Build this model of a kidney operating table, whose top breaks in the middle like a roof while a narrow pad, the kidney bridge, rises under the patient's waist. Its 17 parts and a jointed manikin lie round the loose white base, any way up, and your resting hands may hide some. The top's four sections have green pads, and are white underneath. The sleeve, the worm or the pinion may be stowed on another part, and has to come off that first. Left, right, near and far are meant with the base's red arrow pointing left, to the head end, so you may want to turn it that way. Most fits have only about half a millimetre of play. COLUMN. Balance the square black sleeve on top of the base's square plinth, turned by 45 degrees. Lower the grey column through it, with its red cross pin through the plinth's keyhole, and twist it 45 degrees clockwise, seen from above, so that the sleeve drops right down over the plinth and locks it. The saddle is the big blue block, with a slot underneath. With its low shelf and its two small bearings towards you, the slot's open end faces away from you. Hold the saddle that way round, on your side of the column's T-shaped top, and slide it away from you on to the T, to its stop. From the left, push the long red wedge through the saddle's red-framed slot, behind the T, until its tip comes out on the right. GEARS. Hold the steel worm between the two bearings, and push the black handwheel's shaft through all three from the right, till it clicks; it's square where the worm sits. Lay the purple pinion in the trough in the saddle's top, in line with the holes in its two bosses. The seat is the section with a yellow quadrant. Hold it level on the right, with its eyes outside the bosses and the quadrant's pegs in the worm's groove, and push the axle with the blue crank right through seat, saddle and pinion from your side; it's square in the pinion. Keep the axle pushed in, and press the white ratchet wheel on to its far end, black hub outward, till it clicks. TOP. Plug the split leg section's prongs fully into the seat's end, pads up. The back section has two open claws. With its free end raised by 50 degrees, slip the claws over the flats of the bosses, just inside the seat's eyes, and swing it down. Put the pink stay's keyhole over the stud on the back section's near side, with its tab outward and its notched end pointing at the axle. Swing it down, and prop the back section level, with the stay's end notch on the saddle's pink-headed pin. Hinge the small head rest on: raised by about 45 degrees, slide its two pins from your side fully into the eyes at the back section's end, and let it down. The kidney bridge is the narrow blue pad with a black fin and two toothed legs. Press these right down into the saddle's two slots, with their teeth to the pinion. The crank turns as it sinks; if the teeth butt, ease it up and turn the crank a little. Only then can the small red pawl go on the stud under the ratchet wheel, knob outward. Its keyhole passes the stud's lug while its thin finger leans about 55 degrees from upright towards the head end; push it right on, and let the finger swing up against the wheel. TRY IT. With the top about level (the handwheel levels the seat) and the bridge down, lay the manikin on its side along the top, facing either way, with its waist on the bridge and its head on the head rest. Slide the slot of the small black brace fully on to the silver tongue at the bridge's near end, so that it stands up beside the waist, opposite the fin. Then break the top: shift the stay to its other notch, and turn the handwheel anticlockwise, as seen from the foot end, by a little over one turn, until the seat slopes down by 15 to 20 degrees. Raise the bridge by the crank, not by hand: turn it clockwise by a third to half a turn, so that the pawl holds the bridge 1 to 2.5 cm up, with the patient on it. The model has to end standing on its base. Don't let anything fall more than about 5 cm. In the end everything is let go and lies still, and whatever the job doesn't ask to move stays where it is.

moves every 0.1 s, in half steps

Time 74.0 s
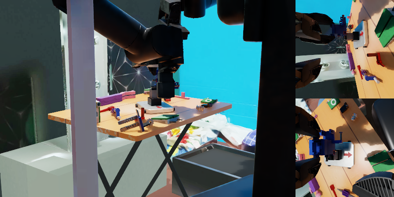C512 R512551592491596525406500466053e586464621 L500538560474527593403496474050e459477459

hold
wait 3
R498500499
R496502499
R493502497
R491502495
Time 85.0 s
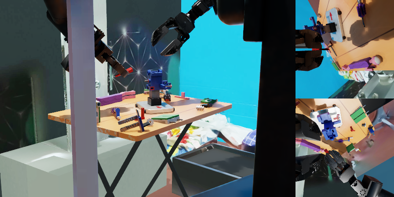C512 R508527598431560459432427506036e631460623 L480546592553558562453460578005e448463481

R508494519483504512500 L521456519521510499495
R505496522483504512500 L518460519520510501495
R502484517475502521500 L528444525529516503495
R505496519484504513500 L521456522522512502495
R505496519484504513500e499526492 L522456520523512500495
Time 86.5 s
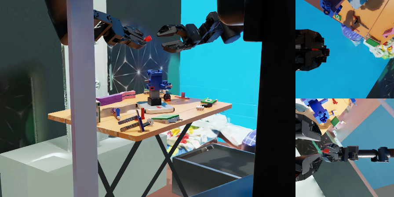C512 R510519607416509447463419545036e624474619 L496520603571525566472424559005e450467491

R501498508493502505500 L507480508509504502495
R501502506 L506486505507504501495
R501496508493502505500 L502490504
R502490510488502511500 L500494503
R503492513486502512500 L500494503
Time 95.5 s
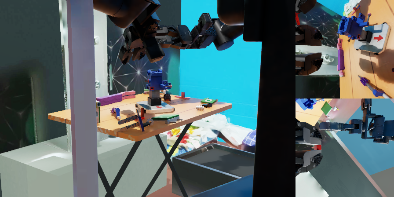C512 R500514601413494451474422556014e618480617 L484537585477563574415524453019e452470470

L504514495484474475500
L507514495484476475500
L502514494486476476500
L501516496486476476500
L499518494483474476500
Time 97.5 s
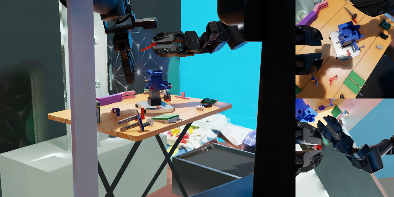C512 R504523590405501469483414548014e636479613 L486555577520596521499522402019e455478481

R515520446510516500490 L500516497493490479500
R519530448516522500490 L505520497494488472500
R519524448508514499490 L500516500496490479500
R518524445510516498490 L507518501495490478500
R519532451517524498490 L513522506495490471500
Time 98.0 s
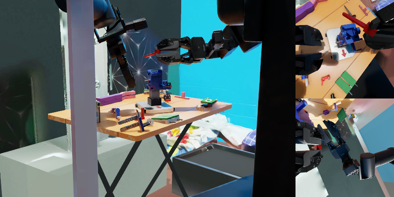C512 R508529580401505487491408538014e642482607 L488559577538591519511516402019e456480481

R520526447508516499490 L509520505498492478500
R516526449508516499490 L509522505498492478500
R516534451517524498490 L519524508497490469500
R516528451507514498490 L510520503496492479500
R513532459507516498490 L512520504499492479500
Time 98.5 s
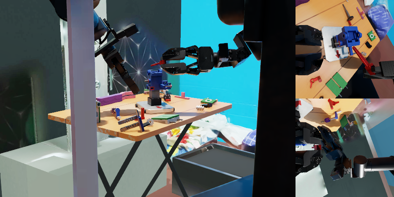C512 R511536569400506503496404528014e643492596 L491564578555581520521510403019e459484484

R508540471520526498490e492558430 L518522509501490467500
R509558456518528497490e482570411 L522534508497488462500
R507568469517528495490 L522536508499488463500
R497566487518526497490 L522532508499490469500
R493562492517522495490 L517528504498492478500
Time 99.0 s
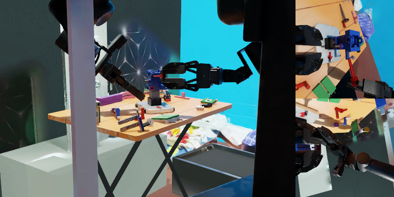C512 R510548563404504527500401512014e636506578 L496570580574562526531503405019e465492490

R494552498514518496490 L515520507498494483500
R496540499510514498490 L512516504499496492500
R495532503508512499490 L510514503
R495526506508510499490 L509512502
R496524505507508498490 L507512501
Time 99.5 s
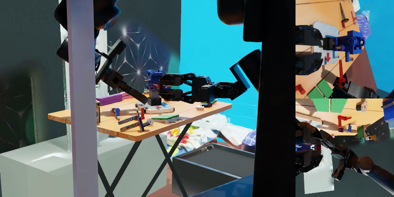C512 R509556563407502537500400504014e629511568 L498573581577558527533501406019e469494493

R499520504504508498490 L506510499
R499516504504506498490 L506510499
R499516504504506498490 L507510501
R499514504504506498490 L508510499
R497514503503506500490 L507510498
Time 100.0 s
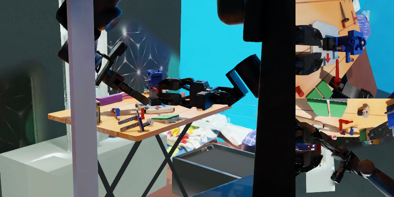C512 R508560563409501542499400500014e626513563 L499574582577558527533501406019e470495494

R500510503 L504508498
R502506504 L503506497
R503504503 L503504497
L503504497
L503504497
L503504497
L501504498
L501504498
L500504497
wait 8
R497500507 L500502500
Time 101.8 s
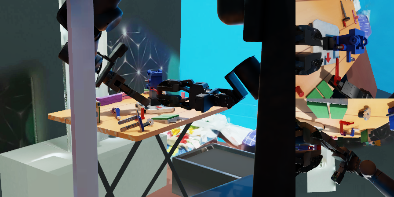C512 R508561564410501543499400500014e625513562 L500575581577558527533501406019e470495494

R496500515 L502504501
R495498519
R495498516502500501490 L502502501
R496498512
R498500509 L500504500
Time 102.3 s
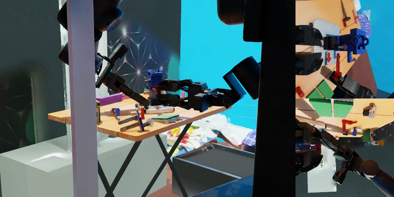C512 R507561567410500543500400500014e625513563 L500576581577558527533501406019e470496495

R499498504 L500508500
L500510500
L500514500
L500512497
L498512496
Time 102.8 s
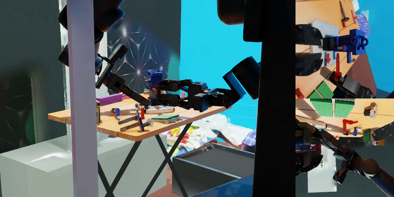C512 R507561567410500543500400500014e625513564 L500576582577557528532502405021e471496496

L497512495
L497512495
L498512493
L498512493
L497512495
L498512496
R496500505 L498512493
R495500509501498498490 L498512493
R497500510 L497512495
R497500510 L498512496
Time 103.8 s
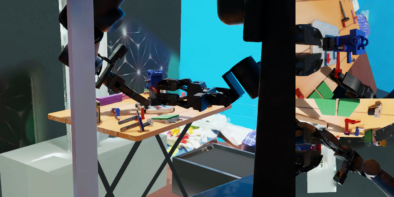C512 R506561569410500543499400499014e625513565 L500576582577557528532502405021e471496496

R495500509 L498512493
R495500509 L498512493
R497500507 L498512493
R499500504 L498512493
L499512494
L499512494
L498512493
L498512493
L498512493
L498512493
R498500506 L498512493
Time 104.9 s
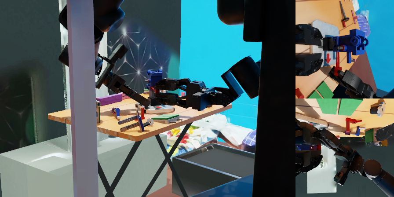C512 R506561570409500542499400499014e625513566 L500576582577557528532502405021e471496496

R495500509 L498512493
R496500512 L498512493
R496500512 L498512493
R496500515 L498512493
R496500512 L498512493
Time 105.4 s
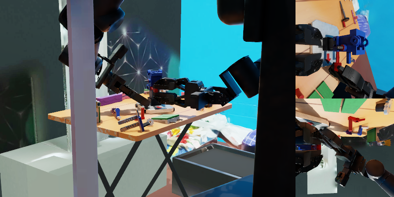C512 R505561573409500542499400499014e624513568 L500576582577557528532502405021e471496496

R496500512 L498512493
R496500512 L498512493
R496500512 L498512493
R496500512 L498512493
R496500512 L498512493
